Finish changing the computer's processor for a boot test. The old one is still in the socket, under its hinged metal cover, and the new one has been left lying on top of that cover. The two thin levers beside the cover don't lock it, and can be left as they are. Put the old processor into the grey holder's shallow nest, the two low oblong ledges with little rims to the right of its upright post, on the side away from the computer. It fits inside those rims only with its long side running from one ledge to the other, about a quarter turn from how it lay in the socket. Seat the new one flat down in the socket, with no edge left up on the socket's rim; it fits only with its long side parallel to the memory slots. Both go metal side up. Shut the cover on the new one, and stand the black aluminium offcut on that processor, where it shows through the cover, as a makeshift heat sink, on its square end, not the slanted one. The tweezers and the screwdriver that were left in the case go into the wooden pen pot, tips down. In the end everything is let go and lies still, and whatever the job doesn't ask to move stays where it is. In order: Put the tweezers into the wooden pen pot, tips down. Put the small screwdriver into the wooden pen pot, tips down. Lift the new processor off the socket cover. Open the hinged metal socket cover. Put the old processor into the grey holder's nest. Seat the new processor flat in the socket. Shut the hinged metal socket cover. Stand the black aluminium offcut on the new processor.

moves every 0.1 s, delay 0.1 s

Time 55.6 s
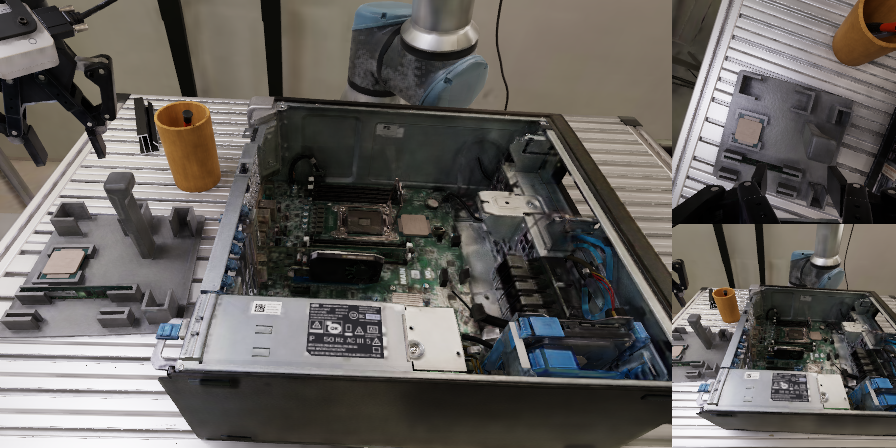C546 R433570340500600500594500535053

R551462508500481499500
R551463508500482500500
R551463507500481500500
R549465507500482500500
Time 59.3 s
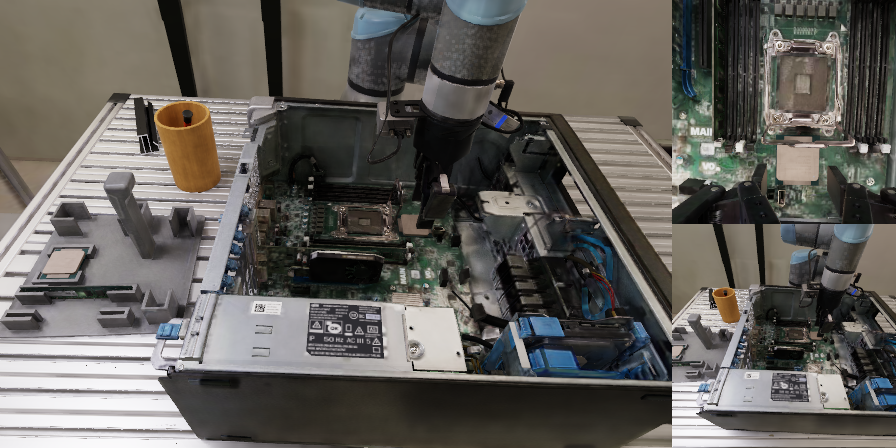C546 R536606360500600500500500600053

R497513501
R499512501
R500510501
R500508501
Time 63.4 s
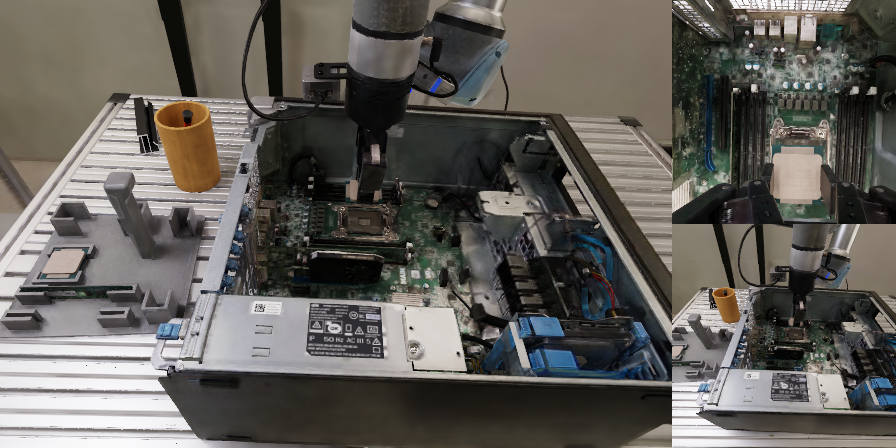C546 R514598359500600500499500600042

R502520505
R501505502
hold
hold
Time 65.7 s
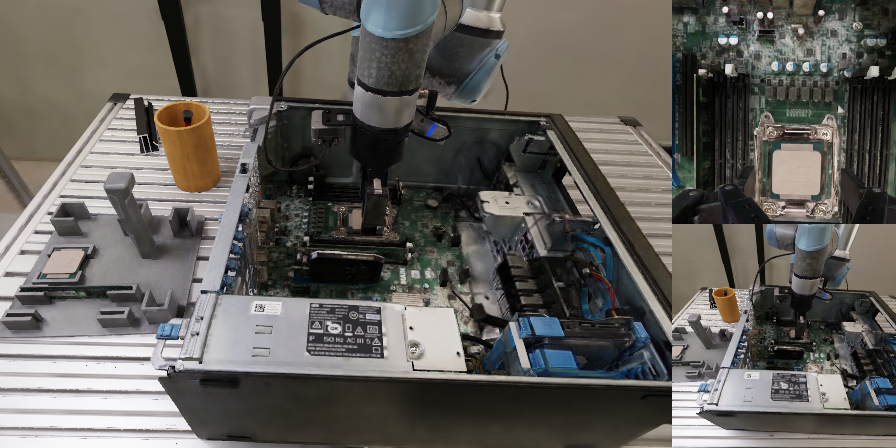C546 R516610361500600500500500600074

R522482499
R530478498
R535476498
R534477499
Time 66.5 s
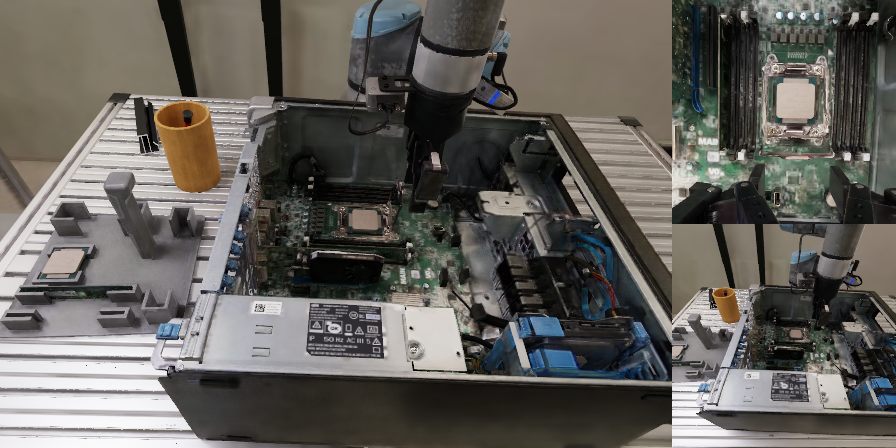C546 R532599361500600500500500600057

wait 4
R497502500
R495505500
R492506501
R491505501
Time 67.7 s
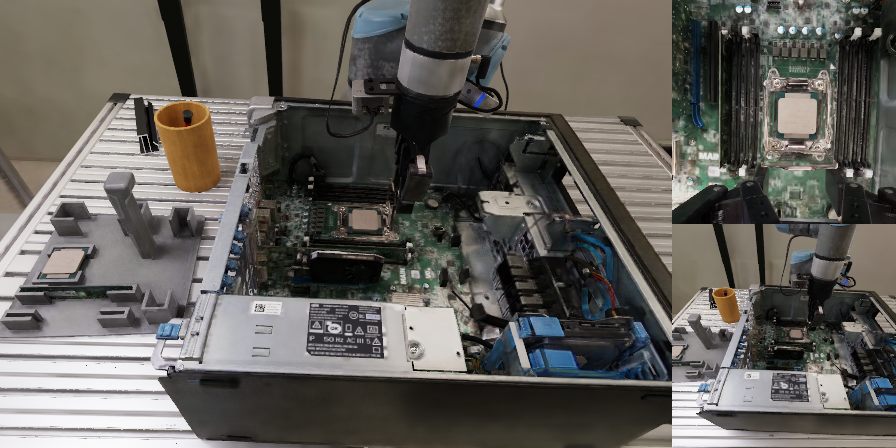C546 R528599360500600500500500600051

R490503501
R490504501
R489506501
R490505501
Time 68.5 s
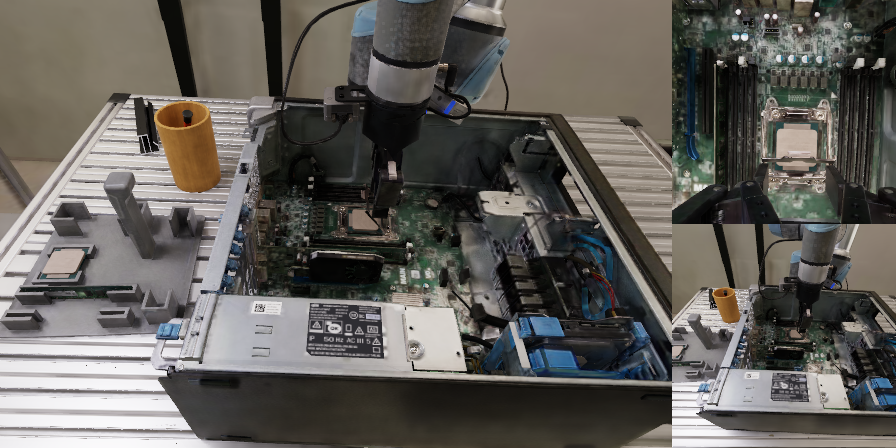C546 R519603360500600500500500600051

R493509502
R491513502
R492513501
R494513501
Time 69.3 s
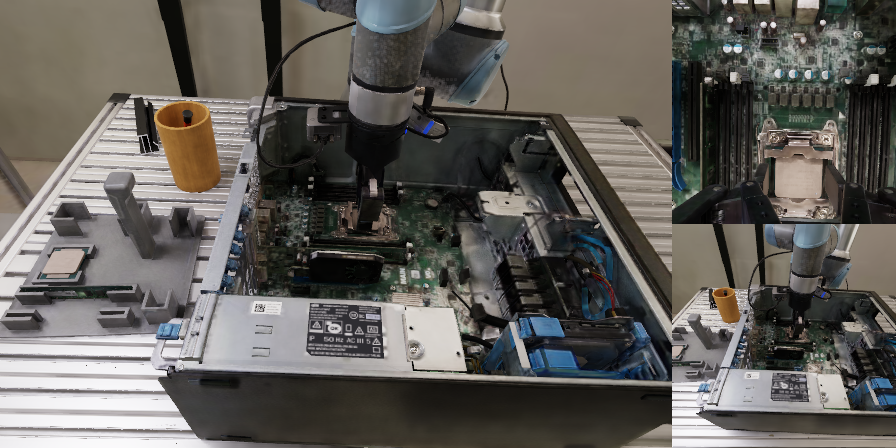C546 R515610360500600500500500600051

R499505502
R500504502
R500503502
R500502501
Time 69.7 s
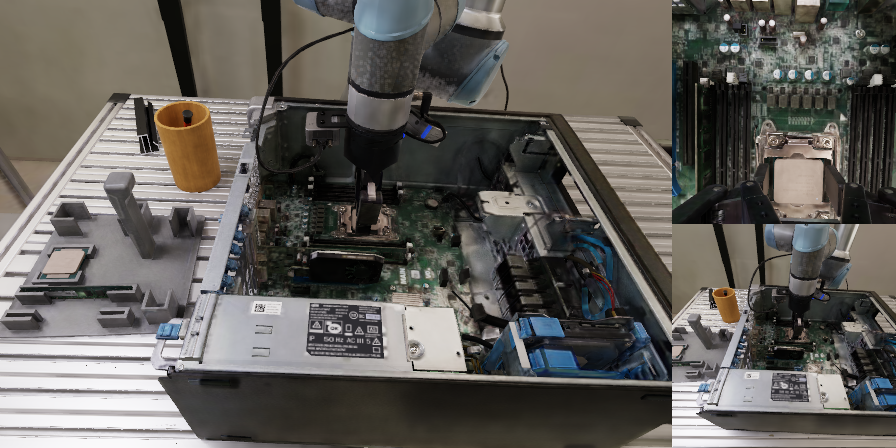C546 R515611360500600500500500600051

hold
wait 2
R498490500
R496479499
R491461498
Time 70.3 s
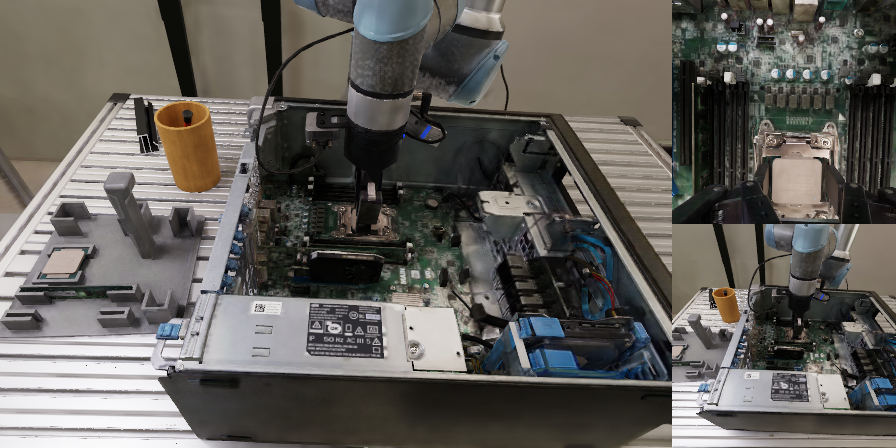C546 R514610361500600500500500600051

R489454497
R481447501501503501500
R477446505502506502500
R468448513505511505500
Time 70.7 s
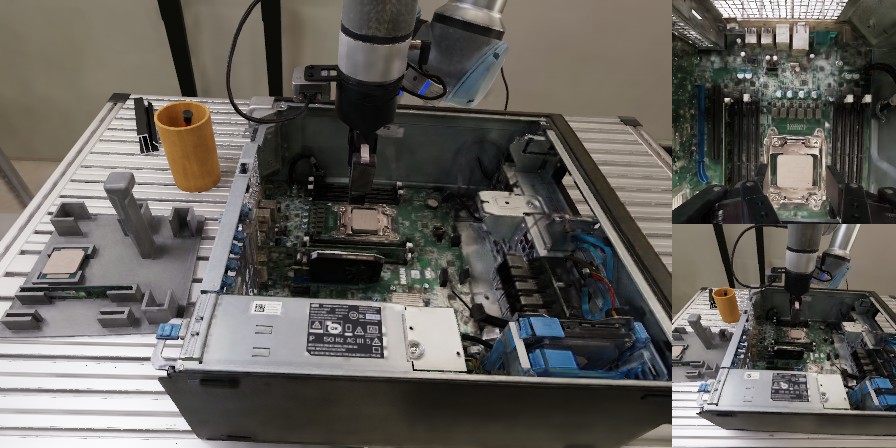C546 R510594361499600501502499600051

R464452517506515506500
R460457521507518507500
R459459523507518507500
R459461524508518508500
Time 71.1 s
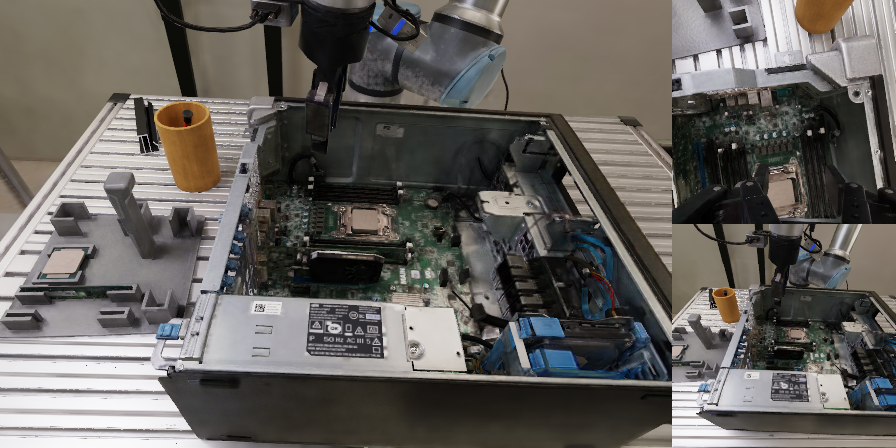C546 R497577367493599509521492598051

R458461524508519508500
R459461524508519508500
R459461524507519507500
R459460524507518507500
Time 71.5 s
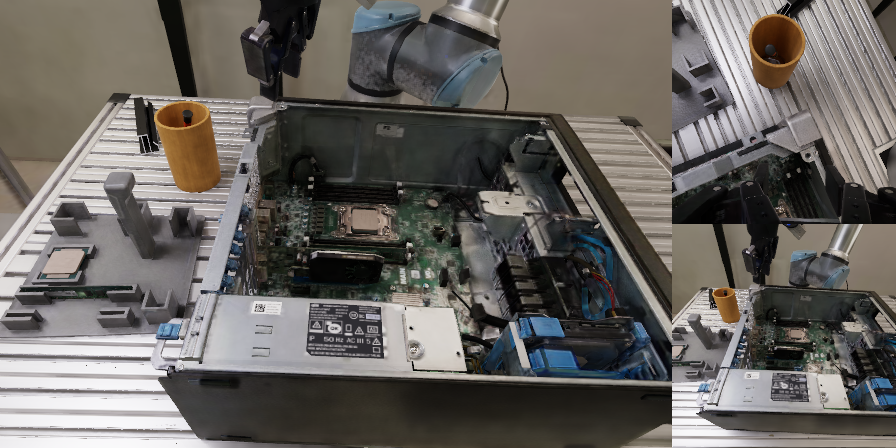C546 R482563375487597522543486589051

R459460524507519508500
R459460524508519508500
R459461524508519508500
R461463522508517507500
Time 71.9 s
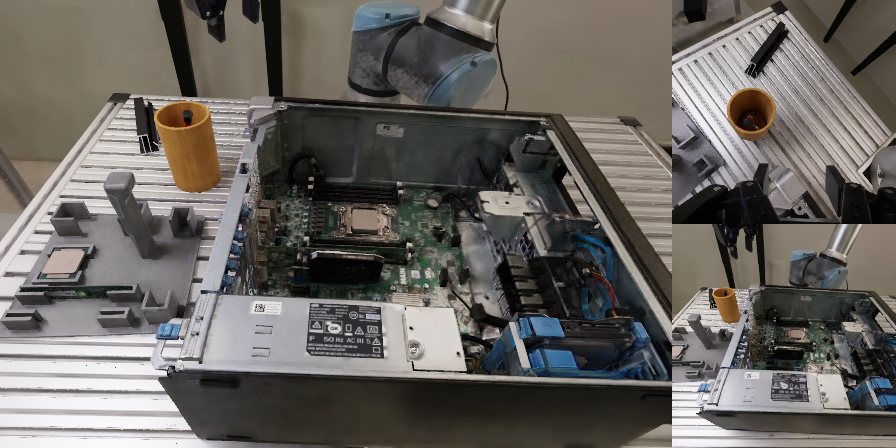C546 R467549384484593534564484575051

R464465521507516506500
R471472517505514505500
R476477514504512504500
R487488507502506503500
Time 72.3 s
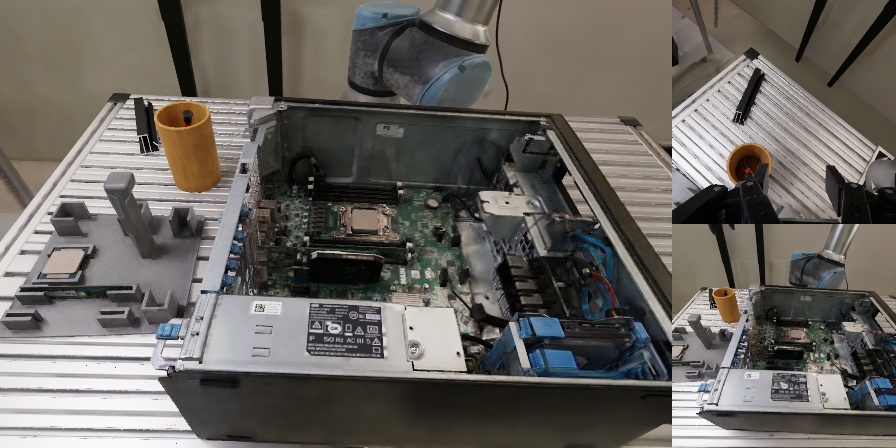C546 R455538391485589544579483560051

R494494503
hold
hold
hold
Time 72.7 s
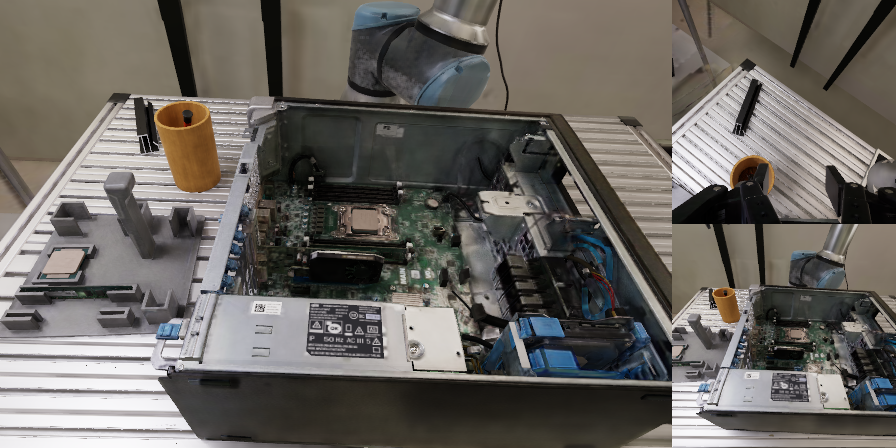C546 R452535392485588546581484556051

R493506500501502500500
R474524501503508502500
R449551505506516505500
R430578512509523508500
R424598522511527510500
R429610533512528510500
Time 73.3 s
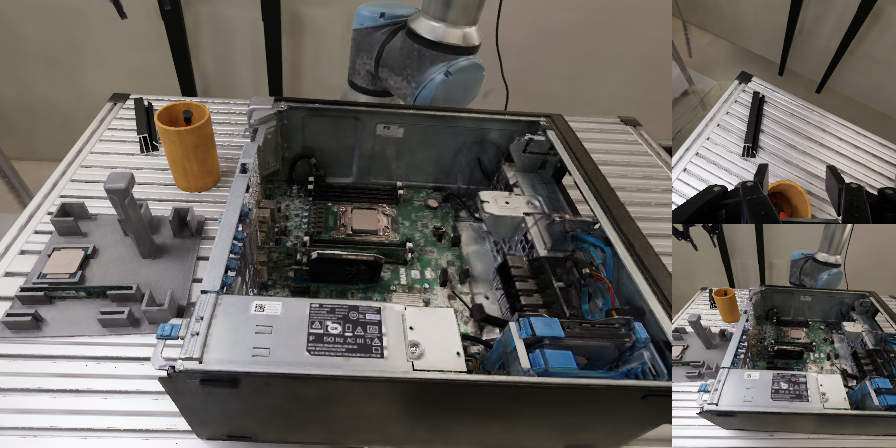C546 R434555394490583555592487538051

R443613541512527511500
R459605544511524510500
R475586539509519508500
R487555527506512505500
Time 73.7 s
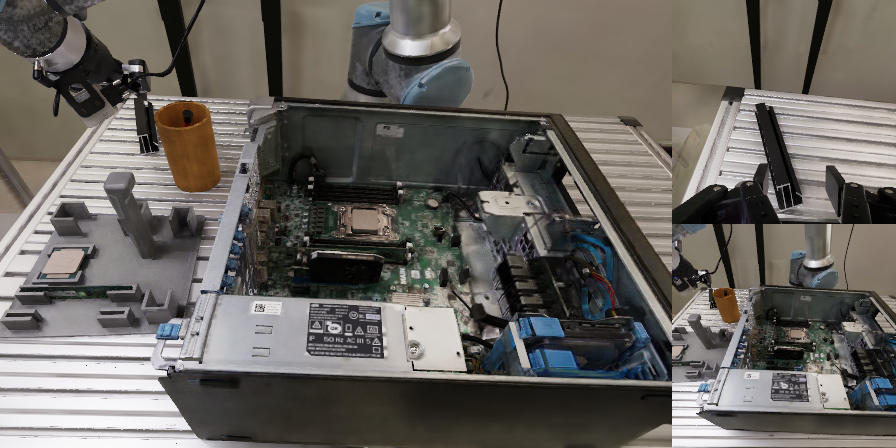C546 R414593408499573568600497505051

R495525513503505502500
R499506503
hold
hold
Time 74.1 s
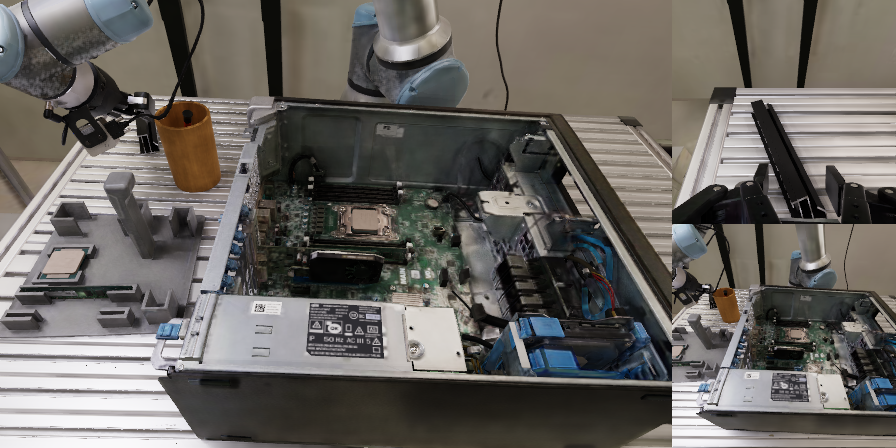C546 R412603413502571571600500498051

hold
R501505502500500500515
R501510504500500500515
R501513506500500500514
R500513506
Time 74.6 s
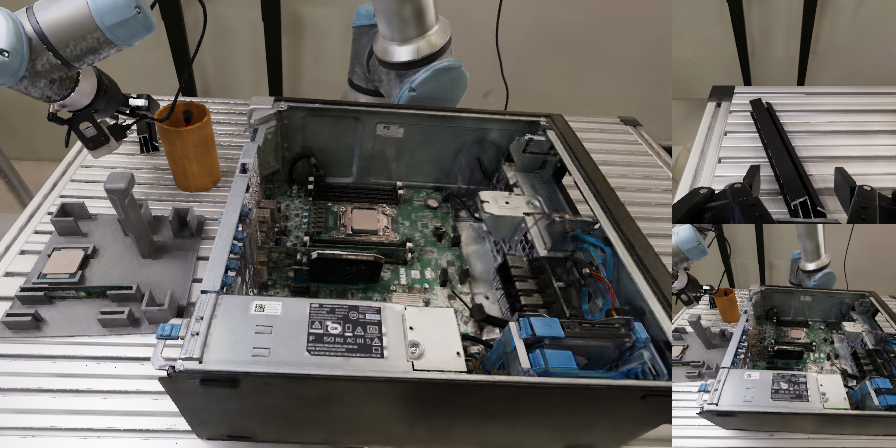C546 R412605413502571571600500498065

R501513506
R501513506
R501513506
R501513506
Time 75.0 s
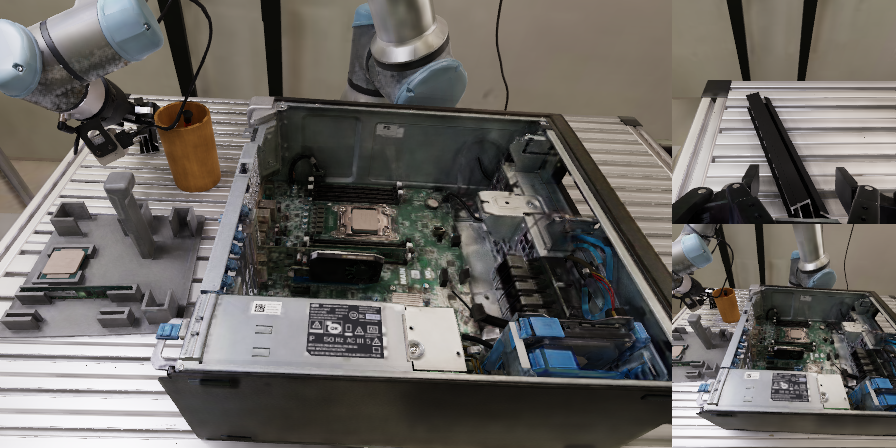C546 R412609415502571571600500498066

R501513505
R500512504
R500510503
R500508502
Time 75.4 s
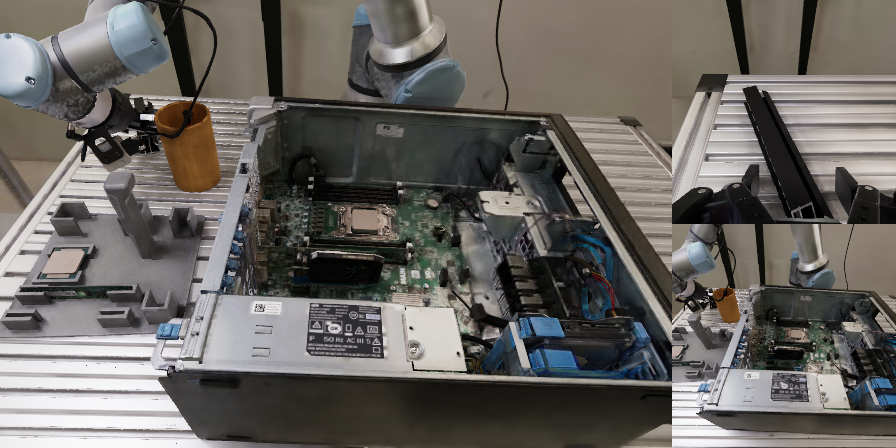C546 R412613417502571571600500498066

R500505501
R500504501
R500502501500500500460
R500501501500500500460
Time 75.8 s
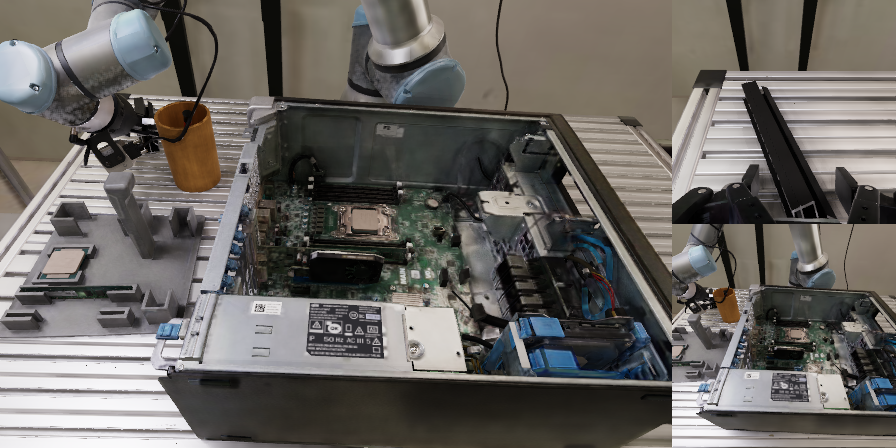C546 R413616417502571571600500498065

R500500500500500500460
R500500500500500500460
R500501500500500500461
R500501500500500500461
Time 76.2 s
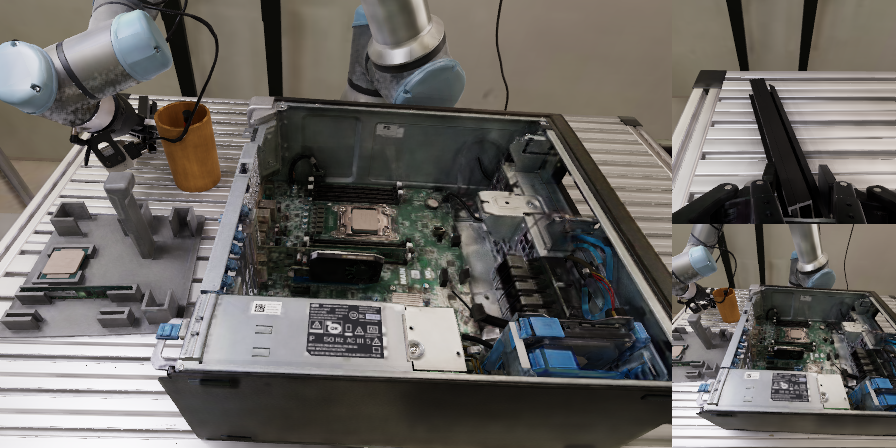C546 R412616418502571571600500498039

R500501500500500500461
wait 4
R500498499
R500495499
R499483499
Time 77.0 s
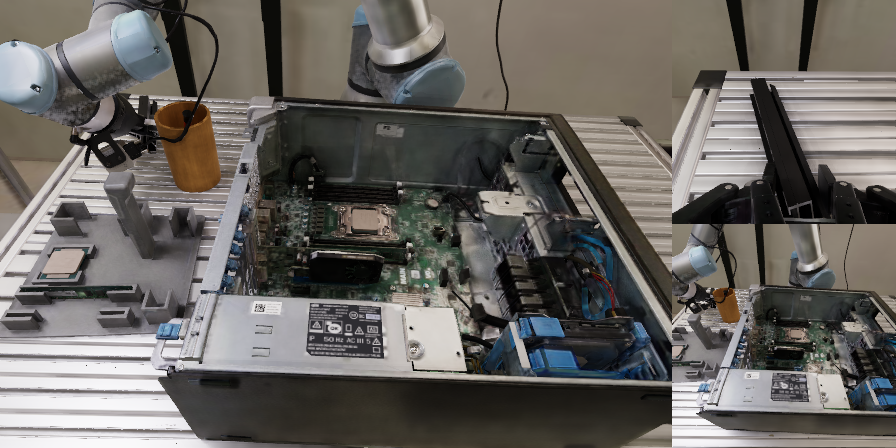C546 R413615418502571571600499498037

R498473499500500501464
R500458497500502502469
R503451495500504504477
R500500500500500500493
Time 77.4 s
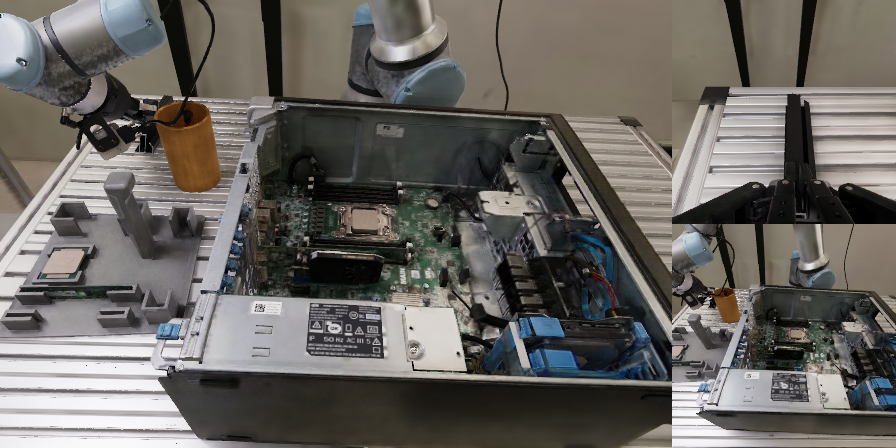C546 R413605417502570571600500496003

R500500500500500500500
R500509502
R500483498
hold
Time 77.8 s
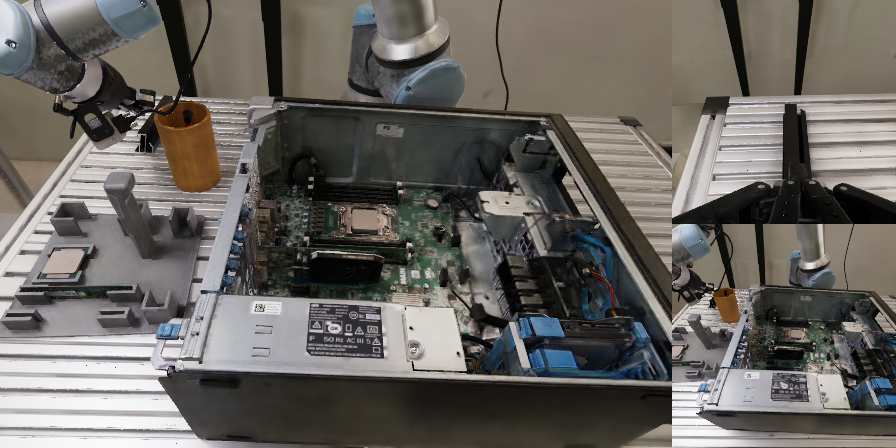C546 R413603417503570571600501495000

hold
hold
R500500499500500500540
R500500499500500500540
R500500500500500500540
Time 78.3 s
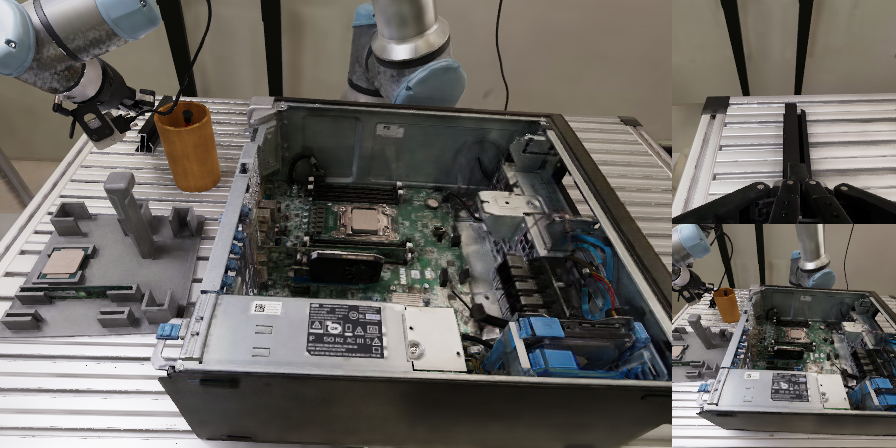C546 R413603417503570571600501496001

R500500500500500500538
R500500500500500500525
R500500500500500500512
hold
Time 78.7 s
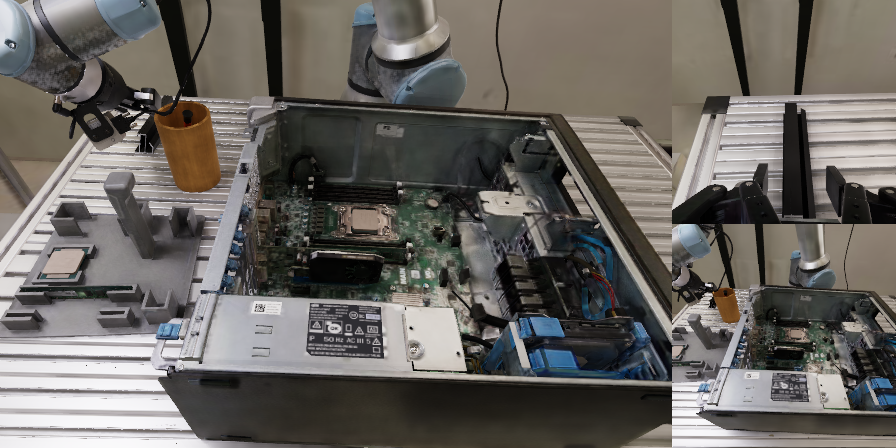C546 R413603417503570571600501496052

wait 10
R500504501
R501509501
R502513501
R502514501500499499500
R502514501
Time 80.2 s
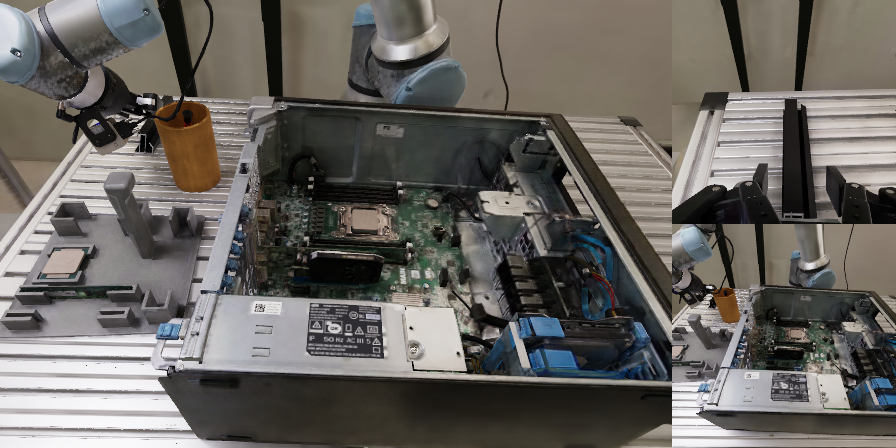C546 R413606417503570571600501496052

R502514502
R503513502499499500500
R502513502
R502513501
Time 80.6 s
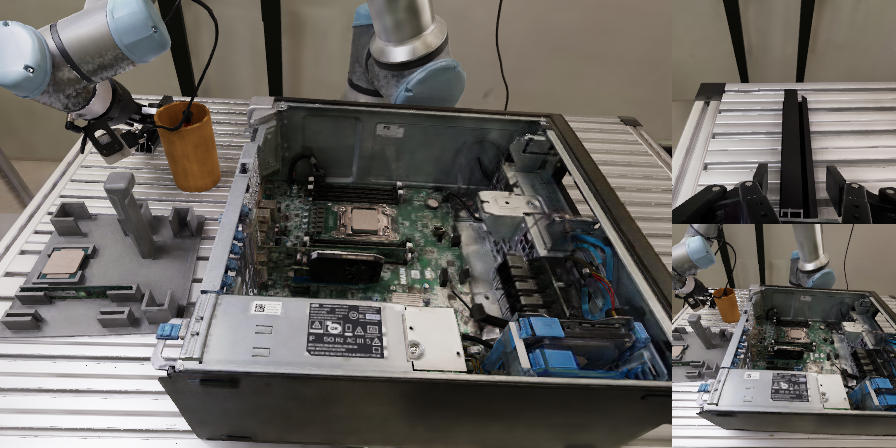C546 R414610417502571571600500497052

R501513501
R501511501
R501509500
R501506500
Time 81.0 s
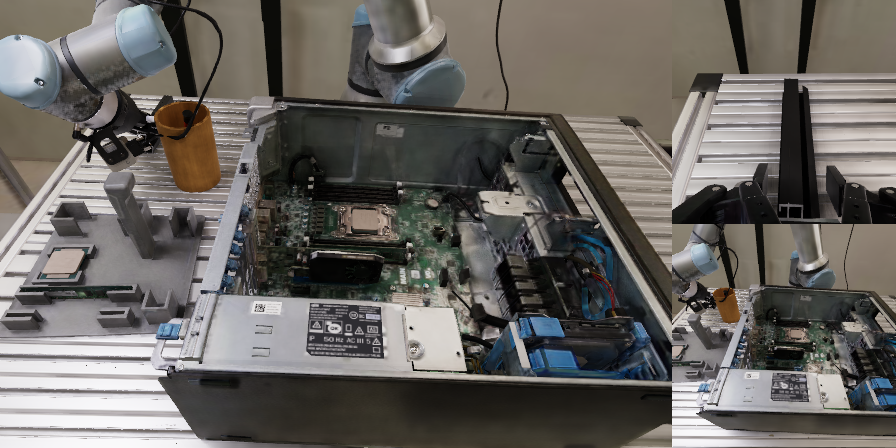C546 R414614418502571570600500497052

R501504500
R501502500500500500460
R501501500500500500460
R501501500500500500460
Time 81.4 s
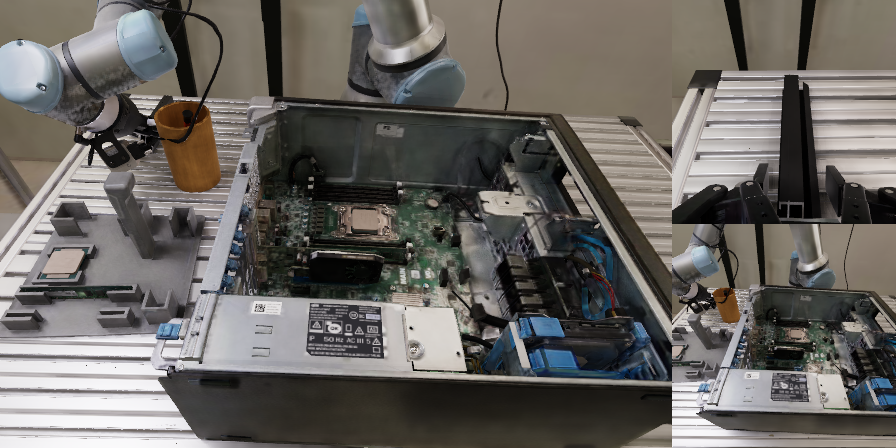C546 R414616418502571570600500497051

R500500500500500500465
R500500500500500500467
R501500500500500500467
R501500500500500500467
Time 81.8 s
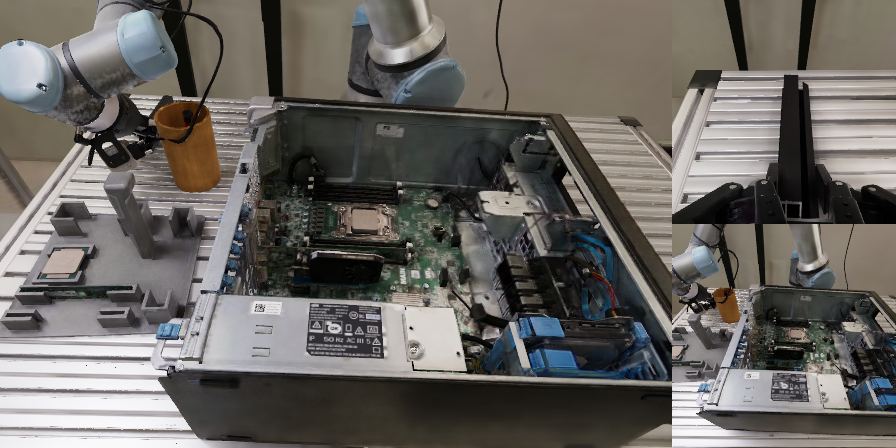C546 R414616418502571570600500497033

R501500500
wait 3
R500498500
R500495500
R498483501
R495473502
R495458501500502502490
R497450499500503503490
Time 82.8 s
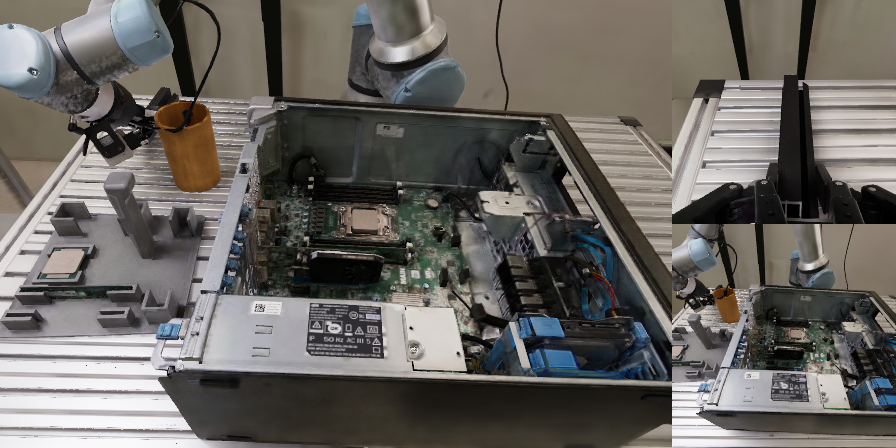C546 R413610418502571570600500497033

R507447492500508508490
R517451486500512512490
R526462481501515516490
R528469480501516516490
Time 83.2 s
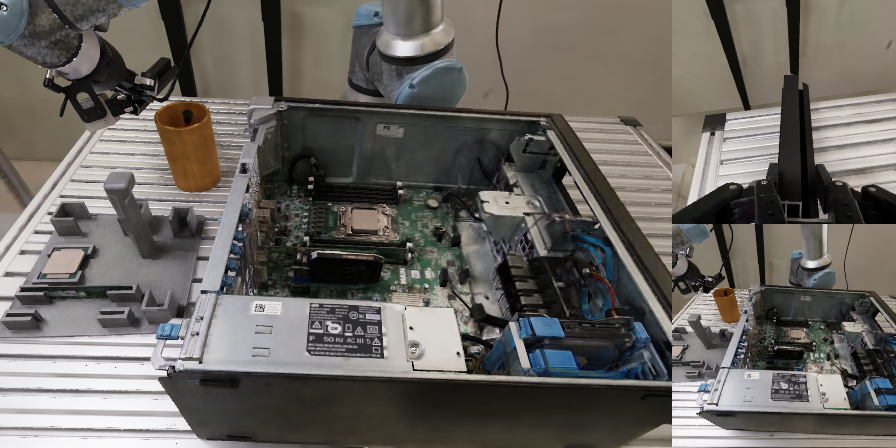C546 R417592415502571570599510486033

R530476479501516516490
R531476479500516516490
R530476479500515516490
R530475479500515516490
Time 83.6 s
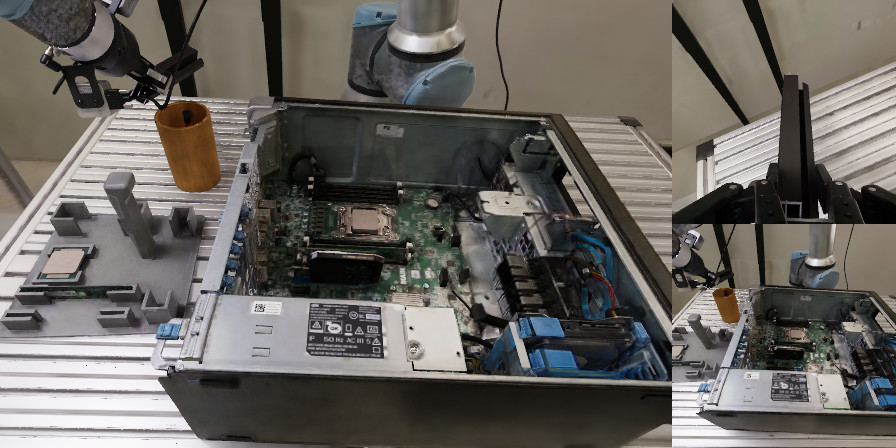C546 R428583408502571570590529468033

R530476479500516516490
R531476479500516516490
R531476479500516516490
R531475479501515516490
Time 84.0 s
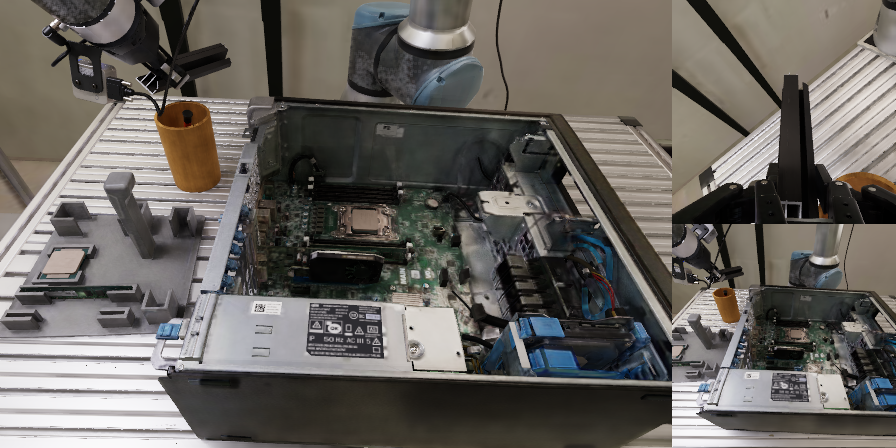C546 R439575401502571570574546451033

R530475479501516516490
R530476479500516516490
R530476479500516516490
R531476479500515516490
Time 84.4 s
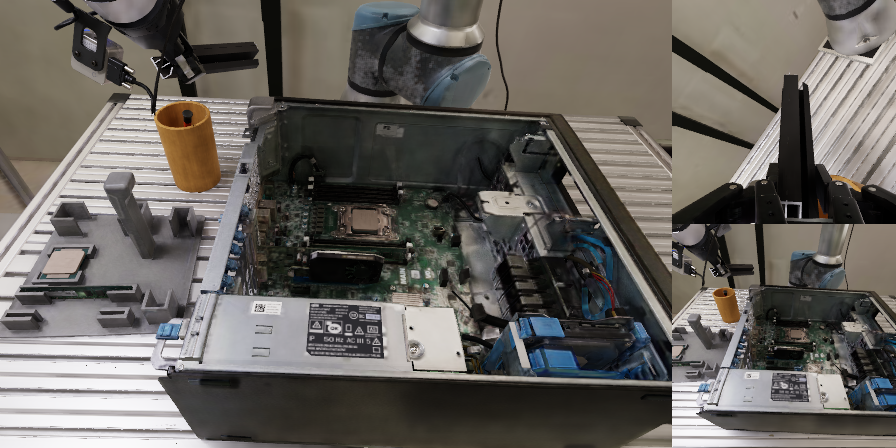C546 R449568394502571570556557440033

R531476479501515516490
R531476479500516516490
R531476479500516517490
R531475479500516517490
